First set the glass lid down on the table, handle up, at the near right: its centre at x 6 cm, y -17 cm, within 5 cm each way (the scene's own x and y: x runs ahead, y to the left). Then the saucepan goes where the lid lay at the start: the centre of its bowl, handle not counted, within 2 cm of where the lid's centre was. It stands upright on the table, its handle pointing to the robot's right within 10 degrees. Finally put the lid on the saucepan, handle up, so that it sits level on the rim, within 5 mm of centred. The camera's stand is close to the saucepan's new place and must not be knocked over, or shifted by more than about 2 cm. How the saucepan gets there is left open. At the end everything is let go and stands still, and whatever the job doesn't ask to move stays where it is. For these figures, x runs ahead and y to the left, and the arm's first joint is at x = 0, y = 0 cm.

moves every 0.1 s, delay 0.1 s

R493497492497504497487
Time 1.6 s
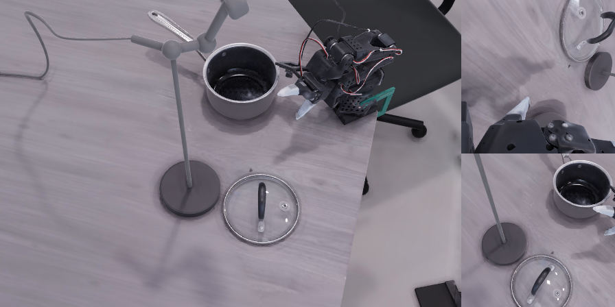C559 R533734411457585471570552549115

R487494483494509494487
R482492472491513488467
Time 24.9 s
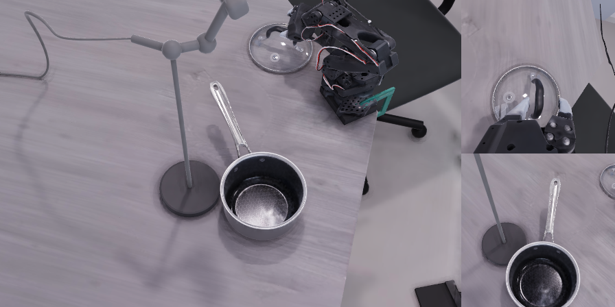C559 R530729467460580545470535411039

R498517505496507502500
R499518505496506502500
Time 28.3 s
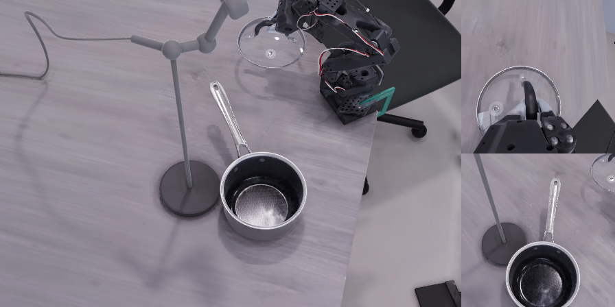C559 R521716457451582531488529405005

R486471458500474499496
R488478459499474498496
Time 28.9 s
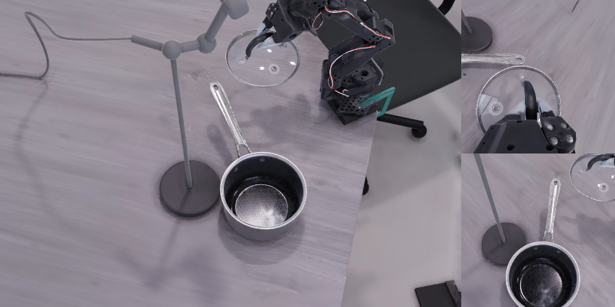C559 R514702431441581500541530414005

R499503454500474497496
R501502454500474498496
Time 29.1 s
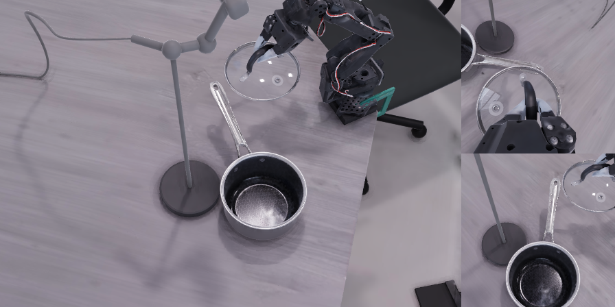C559 R513702422443582489557529423005

R502505452501474498496
R503506449501474499496
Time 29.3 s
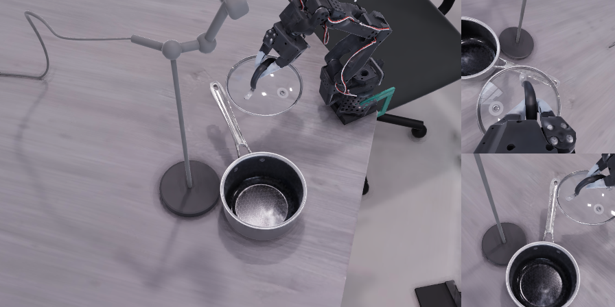C559 R514702413446582479570529435005

R502509446501476499496
R500510444501477499496
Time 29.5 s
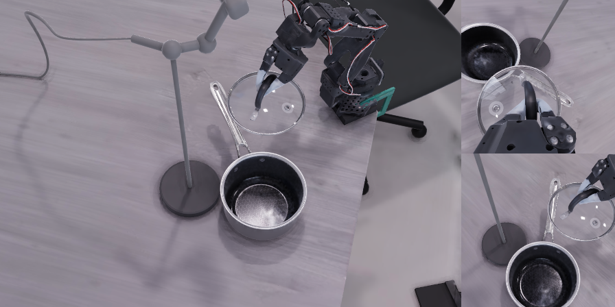C559 R514703402451582469581529449005

R496514445502481498496
R492516445502485498496
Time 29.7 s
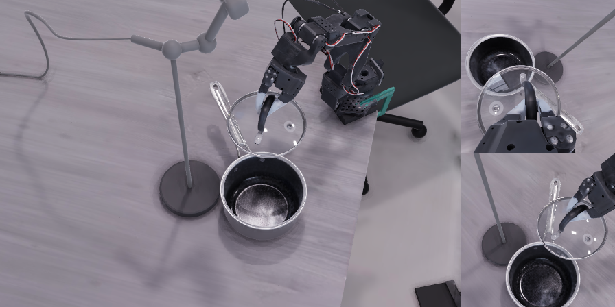C559 R514704390456582462588529462005

R494517449502487499496
R498517453502488499496
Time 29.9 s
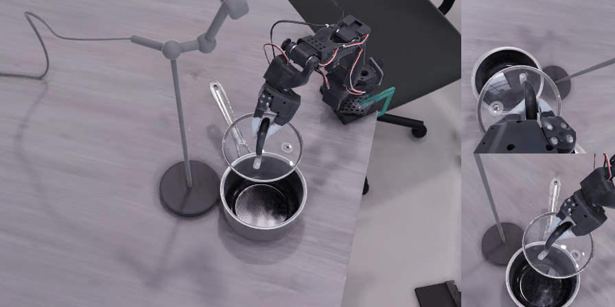C559 R512707379460582458591529471005

R500515466502492499496
R501512477502495499496
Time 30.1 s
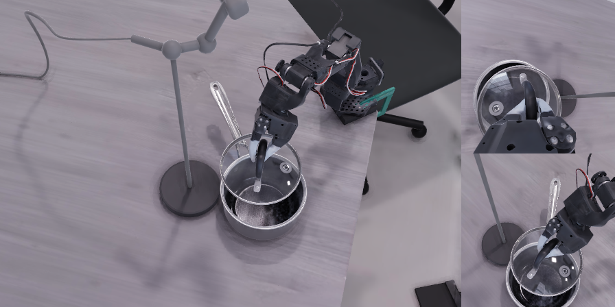C559 R512709370463582455593530478005

R500508490502498499496
R500504497
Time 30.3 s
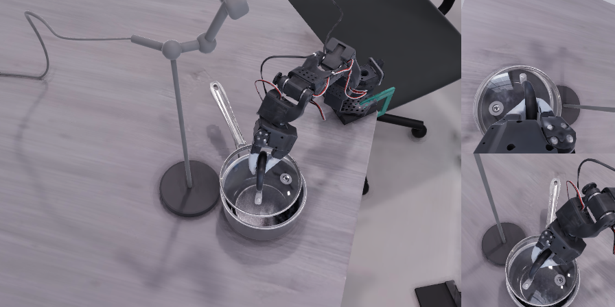C559 R512711366465582455594530481005

R501502501
R501502501
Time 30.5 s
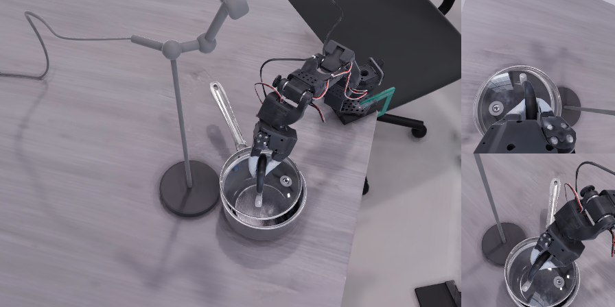C559 R512711366465582455594530482005

hold
R501502501
R501502501
hold
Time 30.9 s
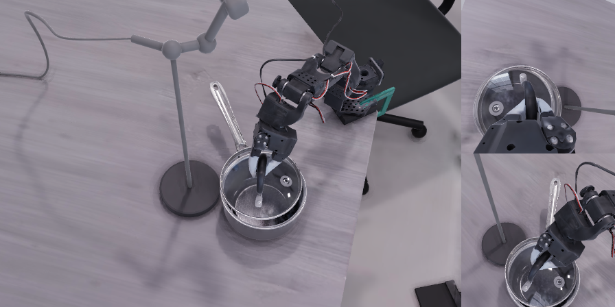C559 R512712366466583455594529482005

hold
hold
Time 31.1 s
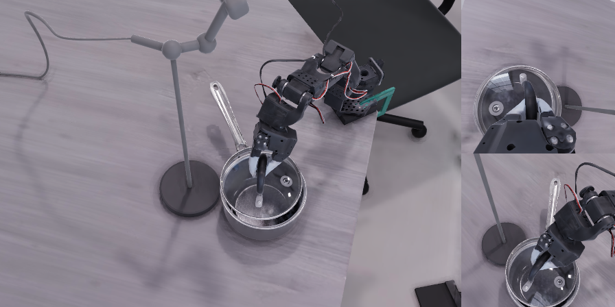C559 R512712366466583456594529482005

R502504499500499500496
R504507499
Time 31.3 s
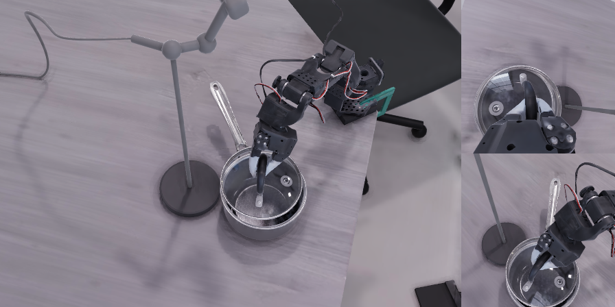C559 R512712366466583456594529482005

R504509499
R503508499
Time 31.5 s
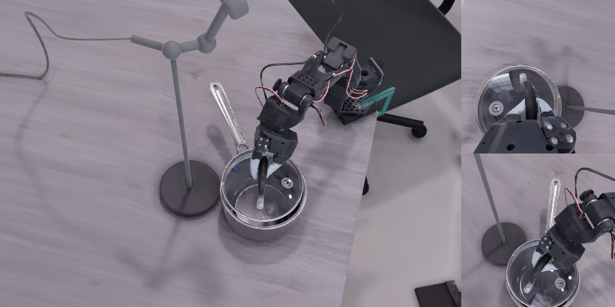C559 R513714366466583455594529483005

R501505500
R500505501
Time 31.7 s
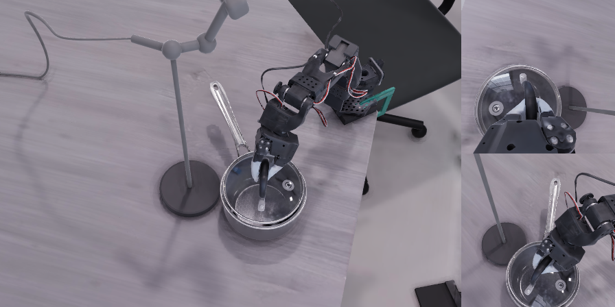C559 R513716366467583455594529483005

R500506500500499501496
R501505500
